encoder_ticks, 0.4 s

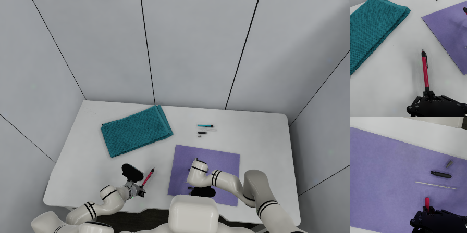R joints 66 128 -144 -42 -145 -62 64, 371 -35 41, 31 -4 -95, -14 99 -9, 9. L joints -6 -89 134 103 155 51 -203, 271 228 51, 35 -15 -92, -47 -88 -4, 9. Camera -44 44 1316, 48 3 -87, 5 -100 -1
2797,3506,413,1571,404,1345,2782,9,1980,1033,3576,3215,3815,2628,-264,9

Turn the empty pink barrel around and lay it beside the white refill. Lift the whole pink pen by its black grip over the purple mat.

2797,3521,447,1596,390,1350,3271,0,1966,1036,3590,3238,3828,2638,-249,0
